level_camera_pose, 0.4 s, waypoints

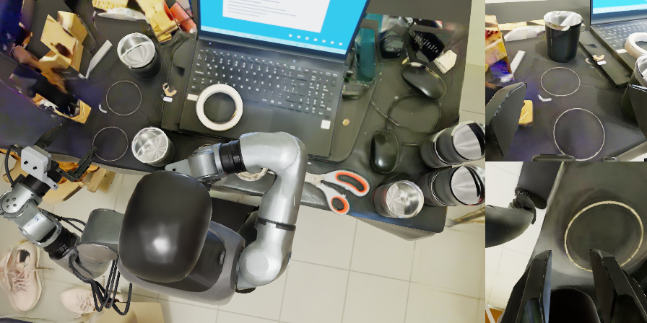R -71 969 86, -5 100 0, -19 -1 98, 27. L -344 872 142, 52 28 81, 85 -4 -53, 82. Camera 1007, 0 99 11, 100 0 0
R482742271495600500481499598027 L414718285552528581585496447082

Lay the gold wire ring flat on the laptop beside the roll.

R483750270496600498481501598027
